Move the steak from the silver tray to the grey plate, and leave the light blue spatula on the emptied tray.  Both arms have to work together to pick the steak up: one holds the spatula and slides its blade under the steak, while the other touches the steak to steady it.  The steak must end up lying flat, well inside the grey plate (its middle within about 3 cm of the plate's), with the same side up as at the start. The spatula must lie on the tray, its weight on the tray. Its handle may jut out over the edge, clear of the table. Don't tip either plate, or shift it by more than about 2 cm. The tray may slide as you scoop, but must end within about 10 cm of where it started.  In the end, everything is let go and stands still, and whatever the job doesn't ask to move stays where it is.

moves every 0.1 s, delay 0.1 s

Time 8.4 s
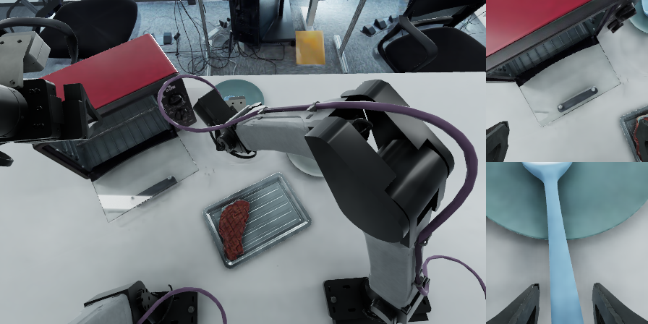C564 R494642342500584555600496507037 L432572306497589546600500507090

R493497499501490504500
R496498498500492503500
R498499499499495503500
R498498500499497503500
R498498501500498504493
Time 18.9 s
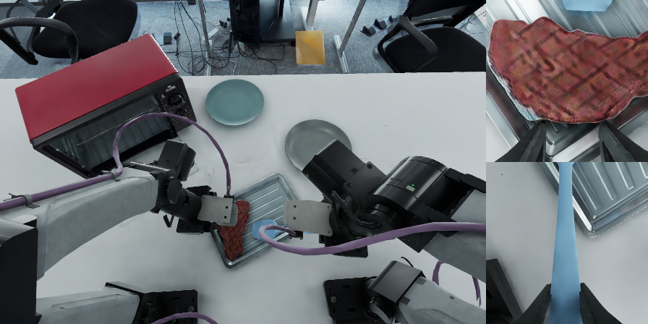C564 R538622273495600503514498599015 L481645284543590492488497401037

R503508499501499505490 L517500501502502497500
R502508500501499505490 L515500500501501497500
R501507501501498504490 L515500499500500497500
R500506501501497503490 L515501498499500497500
R499505502501497503490 L514501498499500497500
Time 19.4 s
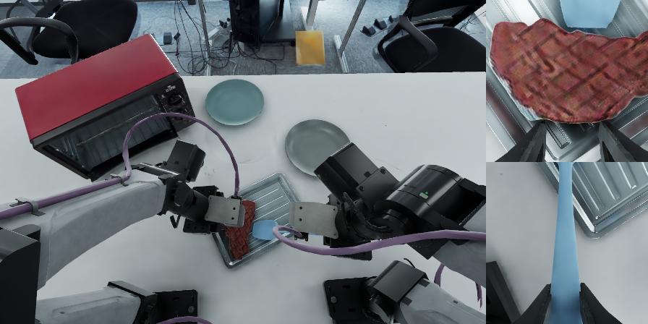C564 R540624272490599504515498599015 L485645284543590494486500401037

R498505502501498503490 L513501497499500497500
R498505502501498502490 L512501497499500497500
R498503502502498502490 L513501497499501496500
R498503502502498502490 L515501496499501496500
R497503502 L515501496499501495500
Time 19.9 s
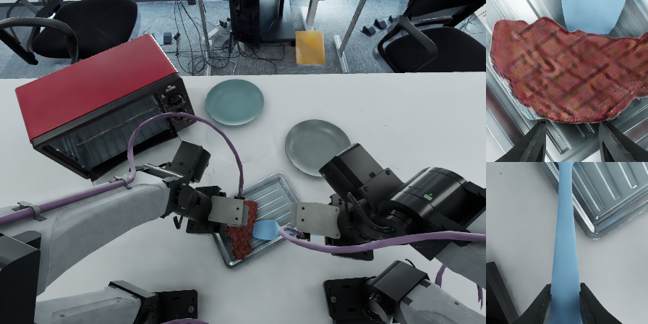C564 R540625272489599504515498599015 L486645284542591495488500401037

R497503503 L514501496499502495500
R497502503 L514501496498502494500
R497502503 L514501496498502494500
R496502503 L514501496498502493500
R496502503 L514501496499502493500
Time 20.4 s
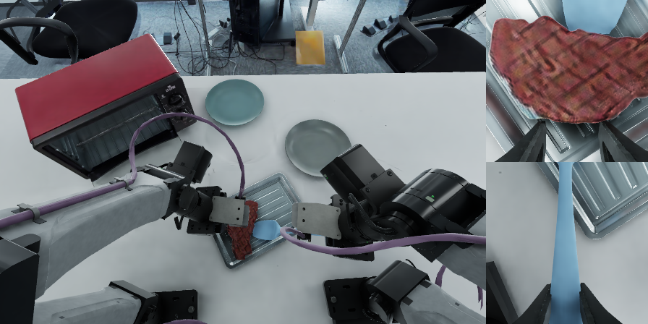C564 R541625272489599504515498599015 L486645284541591495489500401037

R496502503 L514501496499502493500
R496502503 L514501496499503493500
R496502503 L514501496498503494500
R496502503 L514501496498503494500
R496502503 L514501496498503494500
R496502503 L514501497498503493500
R496502503 L514501496498503494500
R497503503501498503490 L513501497498503494500
R498505503502498505490 L512501497498503494500
R498507503502498507490 L511501497498503494500
R497508503502498508490 L511501497498503494500
R495508504502498508490 L510501498498503493500
R494508505502498507490 L510501498498503494500
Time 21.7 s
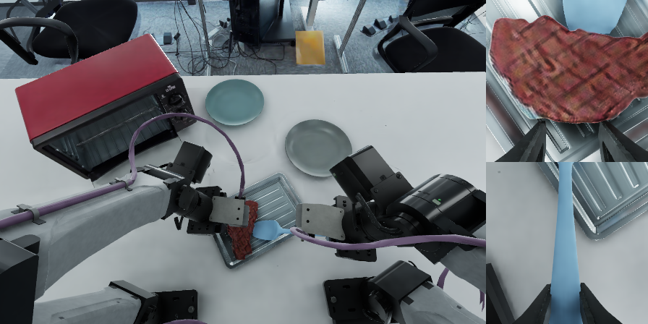C564 R542627272483599504516498599015 L486645284541591495489500401037

R492507506503498507490 L510501498498503494500
R491507506503498507490 L510501498499503494500
R490507506503498506490 L510501498499503494500
R489506506503498506490 L510501498499503494500
R489506506502498506490 L510501498499503494500
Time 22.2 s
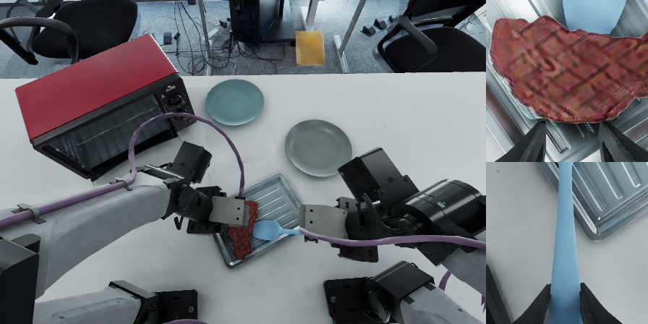C564 R542628272481598505515498599015 L486645284541591495489500401037

R489505506502498506490 L510501498499503494500
R489505506502498506490 L510501498498503494500
R489505506502498505490 L510501497498503494500
R489505506502498505490 L510501498499503494500
R488505506502498505490 L510501498499503494500
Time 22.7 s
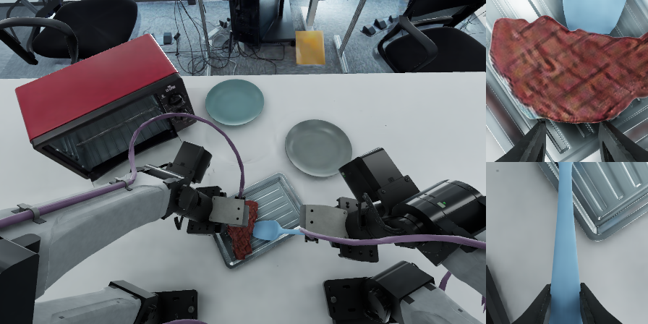C564 R543628272481598505515498599015 L486645284541591495489500401037

R488504506502498505490 L510501498499503494500
R488504506502498505490 L510501497498503494500
R488504506502498505490 L510501498498503494500
R488504506502498505490 L510501498499503494500
R488504506502498505490 L510501498499503494500
R488504506502499505490 L510501497498503494500
R488504506502498506490 L510501498498503494500
R489504506502498506490 L510501498499503494500
R489503506502498506490 L510501498499503494500
R489503506503498507490 L510501497498503494500
R488502506503499507490 L510501498498503494500
R487502506503499508490 L510501498499502494500
R487502506502499508490 L510501498498502494500
R486502506502499508490 L510501498499502494500
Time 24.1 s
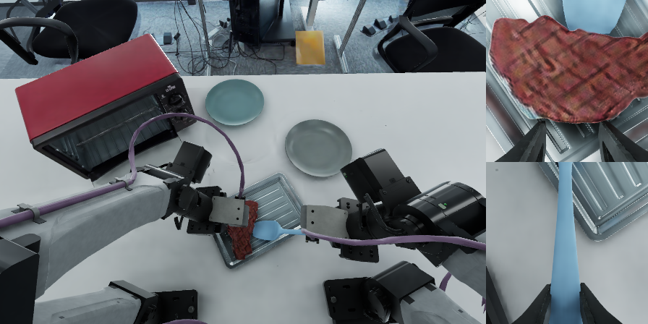C564 R543629272480598505515498599015 L486645284541591495489500401037

R485502506503498508490 L510501498499503494500
R485502507503498508490 L510501498499503494500
R485502507503498508490 L510501498499503494500
R485501507503498508490 L510501498498502494500
R485501507503498508490 L510501498498502494500
R485501507503498508490 L510501498499502494500
R485501507503498508490 L510501498499503494500
R485501507503498508490 L510501498499503494500
R485501507503498508490 L510501498499503494500
R485501507503498508490 L510501498498502494500
R485501507503498508490 L510501498498502494500
R485501507503498508490 L510501498499503494500
R485501507503498508490 L510501498499503494500
R485501507503498508490 L510501498499503494500
R493500504502499506490 L501496501500503493500
R502498501501499505490 L491491504502503491500
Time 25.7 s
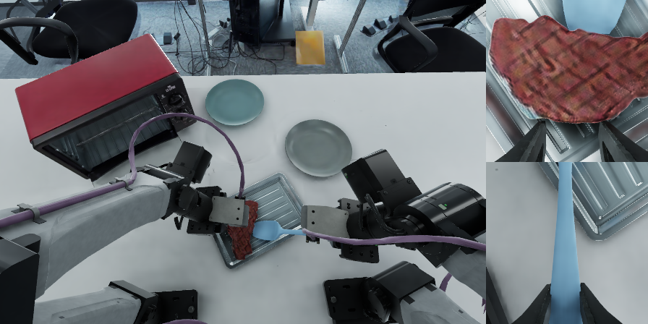C564 R543629272479598505516498599015 L486645284541591495488500401037

R510498500501499507490 L491474504509503487500
R519496499502498507490 L493458502516503485500
R520496498503497508490 L500442497522505482500
R517497496503493510490 L503435495523505480500
R508497494502491508490 L506446490518496481540
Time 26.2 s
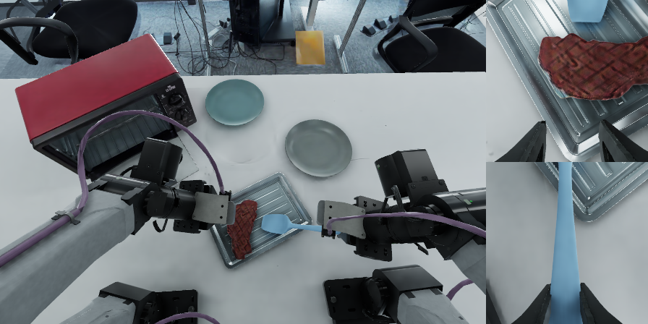C564 R551630273472596510522497598015 L483628288557580517491527404037

R500496494501491506490 L510457485512488482540
R494496494500491504490 L512477483503478485522
R495496494499495503490 L513489488496470486500
R496496495499497502490 L509499496492466489500
R497496495 L504501504491463491500
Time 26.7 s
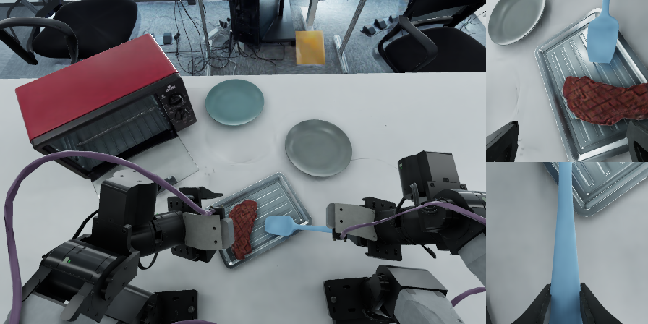C564 R551630273468594510515495599015 L488617279566566536513537408076

R497497496 L500501509492463492500
R498497498 L498499511495463492500
R499497500 L497497512497463492500
R500497501 L497496513498464493500
R500498502 L497495513498463492500
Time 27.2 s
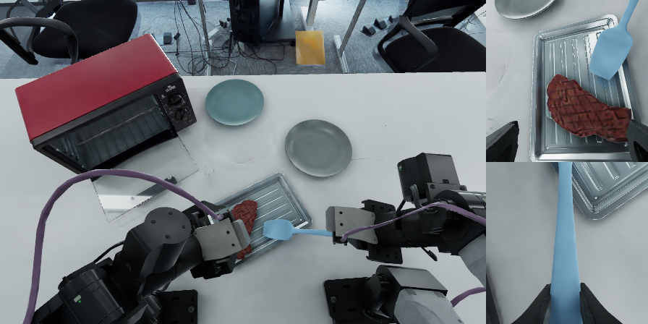C564 R551630271467594508514497599015 L491620275556568548543525413076

R500498503 L497495513499462492500
R500498503 L498495512499460491500
R501498503 L499493512499459490500
R501499503 L501489512500454488500
R501500502 L505484510501451485500
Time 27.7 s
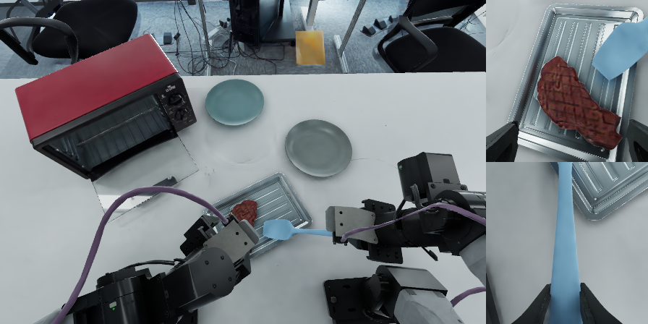C564 R551629272467594508514496599016 L492625272538572558571518432076

L506484508501449484500
L503487506501448484500
L501488505501450485500
L499489503502455486500
L496489505503467490500
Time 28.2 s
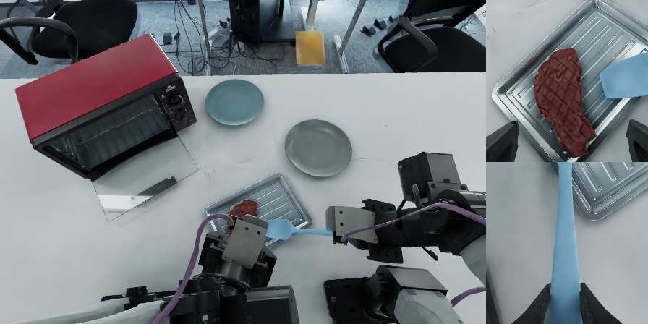C564 R551629272467594508514496599016 L498625270511575566597506477076

L492491507505479494500
L491491508506489497500
L493491508506494500500
L496491508506497501500
L496491507506498502500
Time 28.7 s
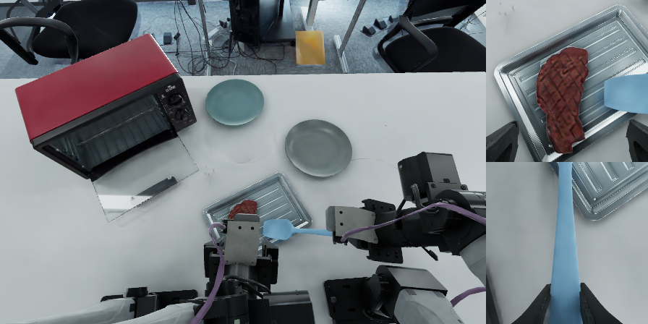C564 R551629272467594508514496599016 L496624270504574567600500494076

L498492507505499502500
L499494505504499501500
L500496503
hold
hold
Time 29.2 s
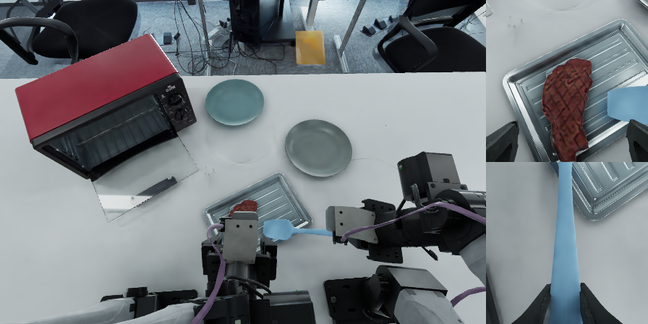C564 R551629272467594508514497599016 L496622272503571570600501495076

hold
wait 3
R499503500500500501490 L499517499496500500500
R499506501500500503490 L497533498493500500500
R498510501500500504490 L496546497490501500500
R497513500500500505490 L497550496489502500500
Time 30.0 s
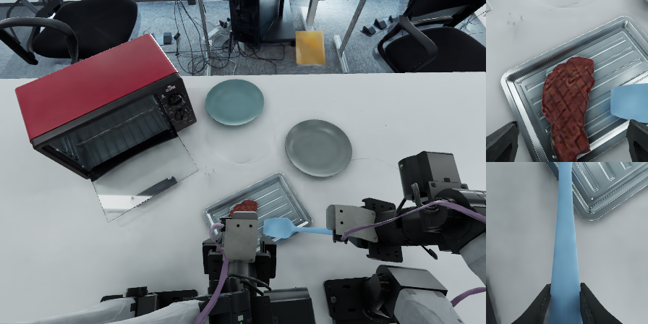C564 R551630273466594509515496599016 L494628272500573568600503497076

R495514499500499505490 L504543496489502498500
R495513500501498505490 L508537495490502497500
R495511500501498505490 L509529496492502496494
R495510500501498505490 L506524496493503496494
R495508499501499505490 L504518496494502497500
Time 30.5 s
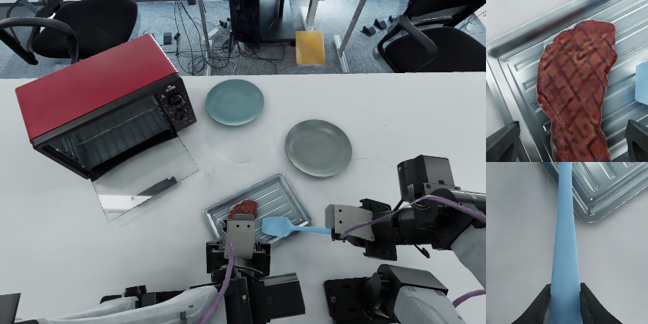C564 R551634273462592509515497599016 L494641272500579562600503497071

R496507498500499504490 L502514496495502498500
R496506497500499503490 L501511496496502499493
R496504497500498503490 L500509496497502499493
R496504496 L498508497497502500500
R496504495 L497507496497502501500
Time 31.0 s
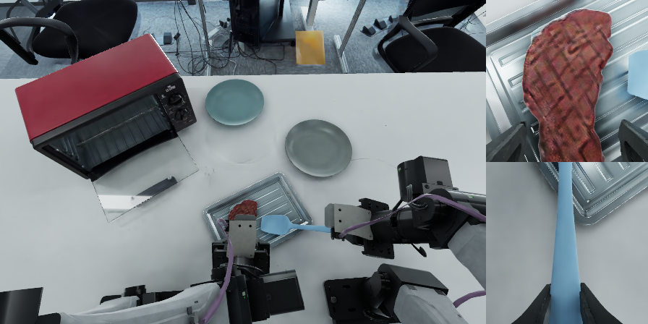C564 R550635274460591510515495599016 L496643272502580561600500496064

R497504494 L496507496497502501500
R497503495 L496507496497501501500
R498501497 L497506497497501501468
L499503498498501500468
L500502499499501500483
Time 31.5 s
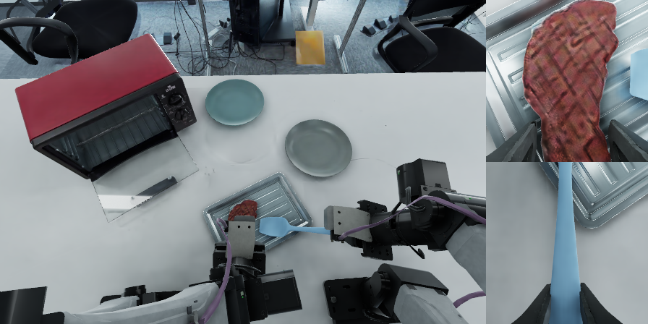C564 R550636274458590510514496599016 L495644271502581559600501495048

L499502499499500500485
L499502499499500500485
L498502499499500500485
L498499499497500491490
L497496499495500482490
L498494499493501475490
L499494498492501473490
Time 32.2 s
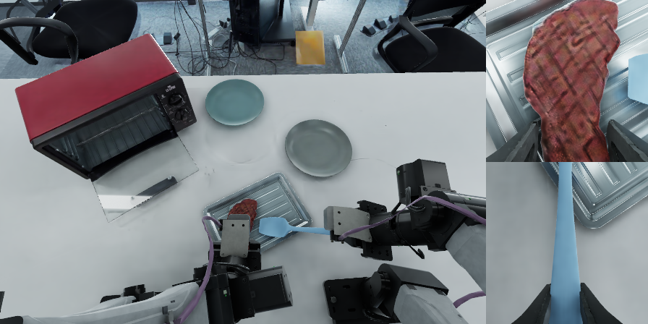C564 R549636274458590510514496599016 L494643272515581557599485496048

L502495497494502478490
L504496496496502483490
L504499496497503491490
L505500496497502495490
L505500497498502497490
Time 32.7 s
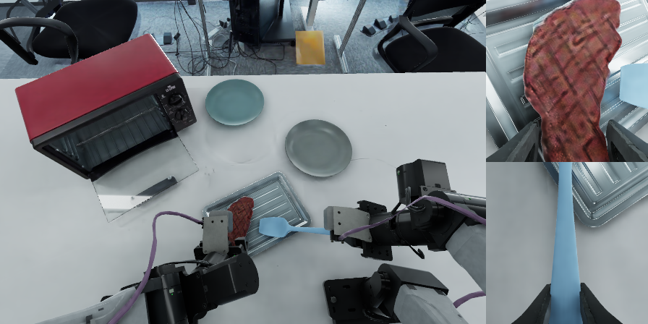C564 R549636273458590510514496599016 L492641272531578554594466496047

L505500497498502498490
L505500497498501498490
L505500497498501498490
L505500497498501497490
L505499497498501497490
L505499497498501497490
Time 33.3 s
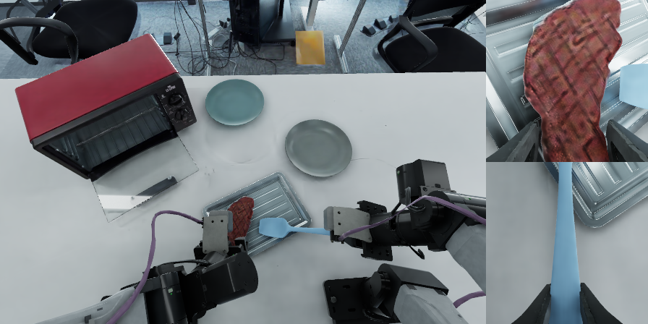C564 R549636273458590509514496599016 L493641272531578554594466496047

L504500497498501498490
L504500497
L502500498
hold
hold
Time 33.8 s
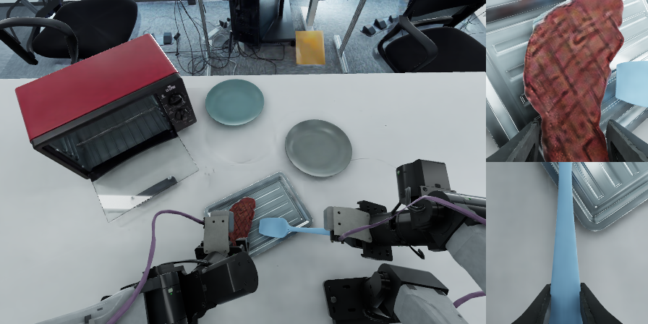C564 R549636273458590509514496599016 L493641271533579552593464496047

hold
R497502501 L497497500501499500490
R494505501500500501490 L494495501502498500490
R490507503500501502490 L493494501504498500490
R487506506502502503490 L491494504506497502490
R483505509503502504490 L490494507508496504490
R480504511503503505490 L490493510508495504490
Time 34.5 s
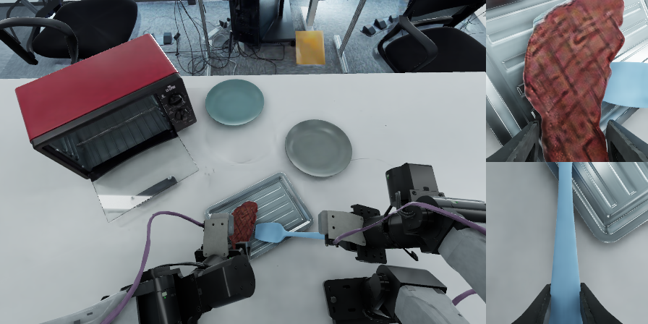C564 R546639271457590506512499599016 L494641269537579549592460495047

R479504512503503505490 L490493511508495505490
R478503512503504505490 L491493511508496506490
R478501513503504504490 L492494511509496506490
R477499514503504503490 L493494511509496507490
R480498514503504502490 L496493511509496508490
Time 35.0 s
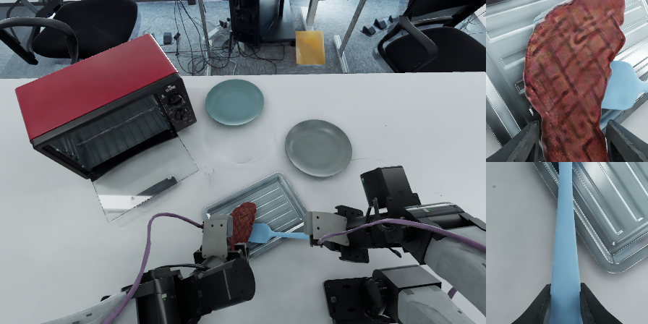C564 R538640272453588505510499599016 L493641268535579550593462495047

R482498515503505502490 L498492512508496508490
R487498515503506501490 L501492512508496508490
R488497515504505502490 L502493511508496508490
R491497514505504502490 L503495509507497507490
R493497514505503502490 L506496508506498506490
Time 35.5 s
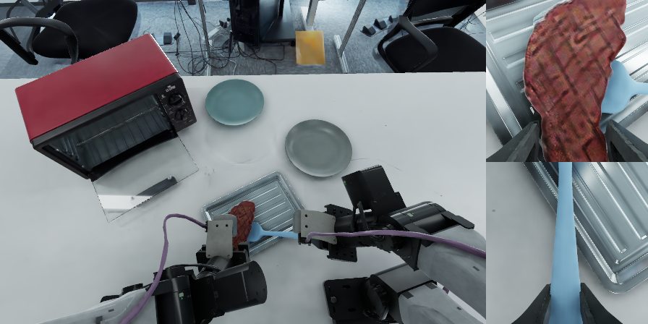C564 R534641273454589506513500599016 L493642269524581553597475495047

R494497513505503502490 L506495507506498503490
R494497514505502502490 L506495507505499501490
R494497514505502502490 L506495507505499498490
R494497514505502502490 L506494507505499498490
R494497514505502502490 L506494507505499498490
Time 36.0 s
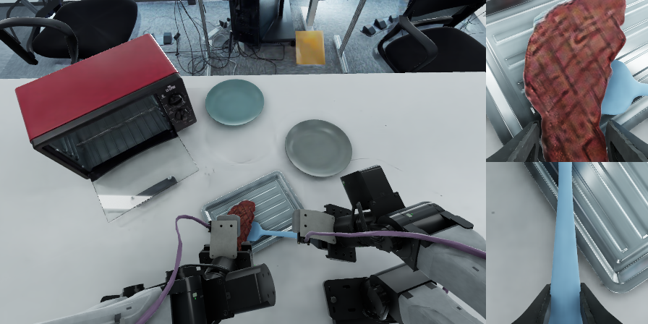C564 R534641272454589505514501599016 L493642270520582554598479496047

R494497514505502502490 L506495506504499498490
R494497514505502502490 L506495506504499498490
R494496514505502502490 L506495506504499498490
R494496514506502502490 L506495506504499498490
R494496514506502502490 L506495506504499498490
R494496514506502502490 L506495506504499498490
R494497513505502502490 L506495506504499498490
R494497513505502502490 L506494506504499498490
R494497510505502502490 L506495506504499498490
R495496506506502502490 L506494506504500498490
R495497503505501502490 L506494506504500498490
R496498500505501502490 L506494506504500498490
R496497501503501502490 L506494506504500498490
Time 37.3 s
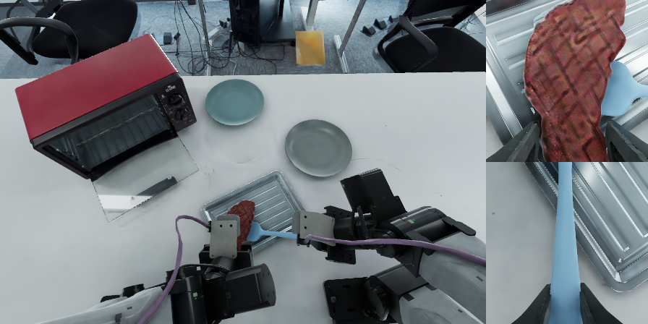C564 R534641272454589508515499599016 L493642270520582554598479496046

R496497502502500502490 L506495506504500498490
R496497503 L506495505504500498519
R495496504502499502490 L505495505503500498519
R495496504502499502490 L504495504503500498514
R495496504502499502490 L498497503
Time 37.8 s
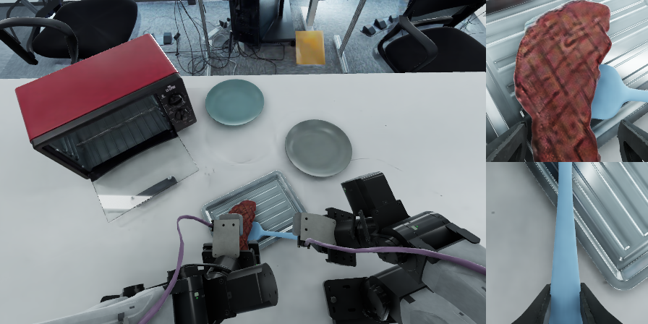C564 R534641272454589509516498599016 L495641270523580555597475495064

R495497504502499502490 L496498502502499502500
R495497504502499502490 L496498502
R496496505502499502490 L495496502502499502500
R497496504502499502490 L495493502
R497496504 L492480501504498501512
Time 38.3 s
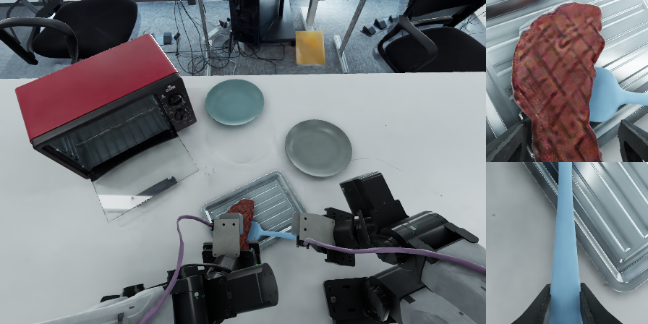C564 R533641272454588509516498599016 L495640271523579557597476495064

R497496504 L489469501507498502512
R499496505503500502490 L482454501510497502507
R500497505503500502490 L474448502511495505500
R501496504503500505490 L469452502510494507500
R502497502502501507490 L467460502509493509500
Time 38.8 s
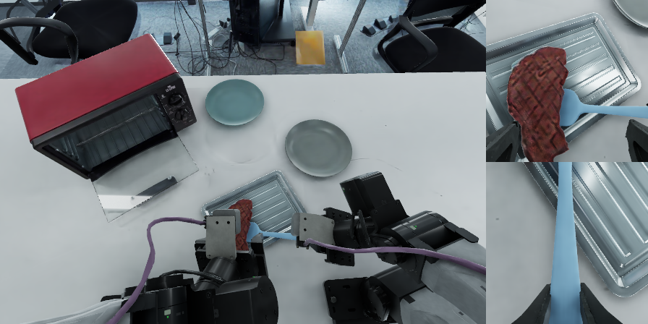C564 R533640272451587509515498599016 L496619272529569566594468492075

R502493500502500509490 L470482501506494510500
R501492496501499510490 L475497501503495510500
R501493492499498510490 L481505501501497509500
R501494489498497510490 L486505500500498506500
R499497489497497507490 L490504500500498504500
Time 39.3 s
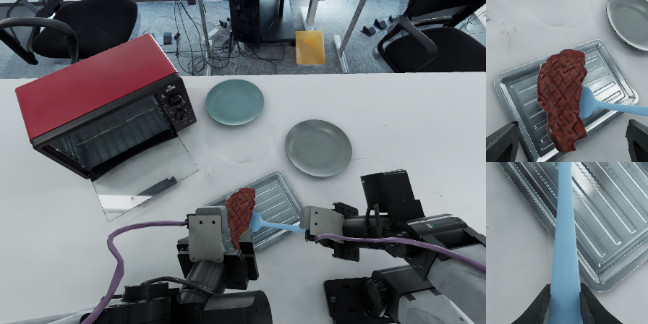C564 R534636275442580516518493598016 L490614272522567571596474494075

R498499488497497505490 L491503500500498503500
R497501489496497503490 L493503500500498503500
R499502490496499502490 L496503500
R499502490495499501490 L498502500
R500503491495500500490
